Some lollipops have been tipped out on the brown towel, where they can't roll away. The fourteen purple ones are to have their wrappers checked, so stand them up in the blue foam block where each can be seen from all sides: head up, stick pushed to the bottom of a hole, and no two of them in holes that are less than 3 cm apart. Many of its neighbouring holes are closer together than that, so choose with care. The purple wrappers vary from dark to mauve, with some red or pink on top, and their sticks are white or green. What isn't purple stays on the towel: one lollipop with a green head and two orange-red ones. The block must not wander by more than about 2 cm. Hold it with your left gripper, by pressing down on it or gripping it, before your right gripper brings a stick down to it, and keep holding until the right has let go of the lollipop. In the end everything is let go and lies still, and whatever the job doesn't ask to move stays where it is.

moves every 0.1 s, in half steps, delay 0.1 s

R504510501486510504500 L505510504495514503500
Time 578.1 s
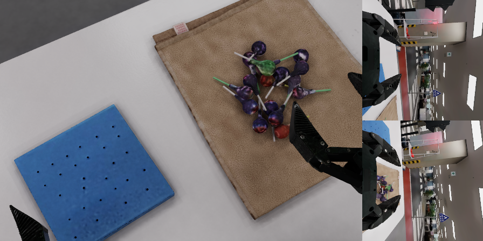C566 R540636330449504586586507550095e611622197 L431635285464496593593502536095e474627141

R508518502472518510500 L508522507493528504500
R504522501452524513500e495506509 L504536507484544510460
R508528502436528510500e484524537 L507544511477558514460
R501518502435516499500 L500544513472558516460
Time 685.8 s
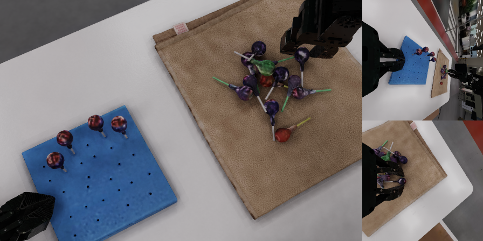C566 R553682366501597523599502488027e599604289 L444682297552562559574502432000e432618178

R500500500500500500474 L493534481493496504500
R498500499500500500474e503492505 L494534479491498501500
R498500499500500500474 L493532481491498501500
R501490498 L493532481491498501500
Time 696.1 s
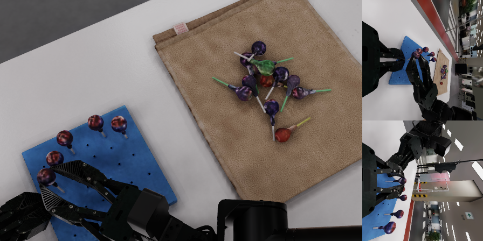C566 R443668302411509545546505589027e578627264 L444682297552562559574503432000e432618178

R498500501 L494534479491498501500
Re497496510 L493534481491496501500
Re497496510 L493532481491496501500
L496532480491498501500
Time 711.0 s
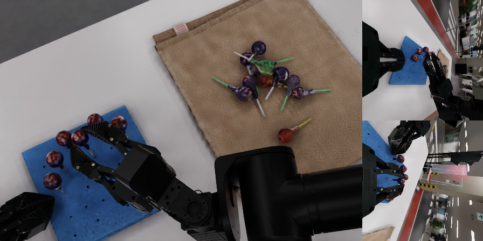C566 R454668318424530557556487582025e584615282 L444682297552562559574503432000e432618178

L496534480491498501500
L496534480491498501500
L494534479491498501500
L494534479491498501500
R505504497 L496534480491498501500
R508506494 L496532480491498501500
R513506491 L495532482491498501500
R516506490 L496534480491498501500
R514506490 L494534479491496501500
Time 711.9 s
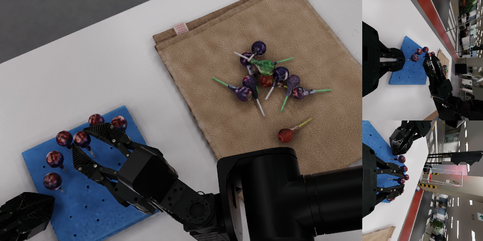C566 R456668318424530557556487582025e585615281 L444682297552562559574503432000e432618178

R512512489 L494534479491496501500
R514516490 L494534479491498503500
R512520489 L496534480491498503500
R509522490 L495532482491498503500
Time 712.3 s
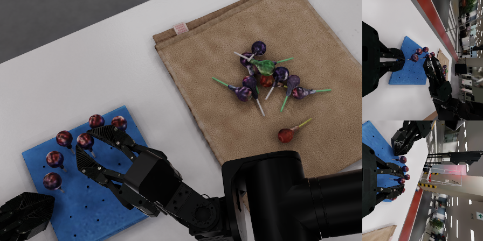C566 R457669317424530557557487581025e586615281 L444682297552562559574502433000e432618178

R506520494 L495532482493498502500
R504518495 L495532482493498502500
R499514498 L496532480493498502500
R498508499 L496532480491498501500
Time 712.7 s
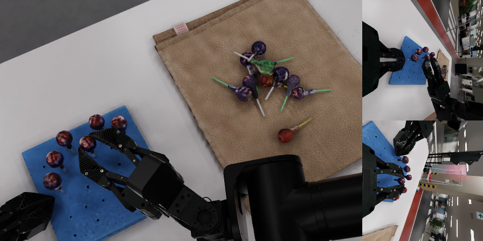C566 R457670317424529558557487581025e586616280 L444682297552562559574503432000e432618178

R496504501 L495532482491498501500
R496502501 L495532482491498501500
L496534480491498501500
L494534479491498501500
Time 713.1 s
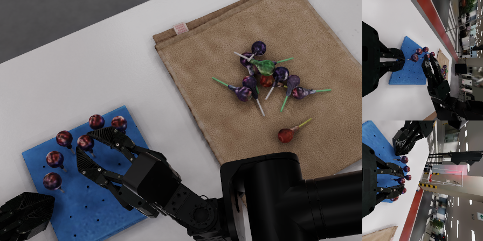C566 R456670317424531557556487582025e585616281 L444682297552562559574503432000e432618178

L494534479491498503500
L494534479491498503500
L496534480491498501500
L496534480491498501500
L496534480491498501500
L495532482491498501500
R501502498500500500514 L495532482491498501500
R501502498500500500507 L496534480491498501500
R500502500500500500505 L494534479491498503500
R499496502 L494534479491498503500
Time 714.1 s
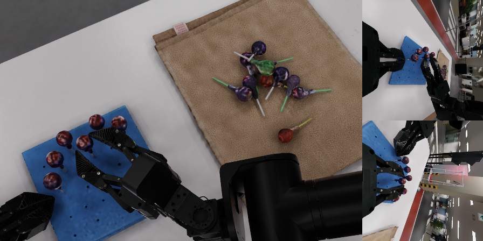C566 R456671317424531557556487582031e585616281 L444682297552562559574502432000e432618178

R499494502 L494534479491498501500
R499494502 L494534479493498502500
R510486495 L494534479493498502500
R521476487 L494534479491498503500
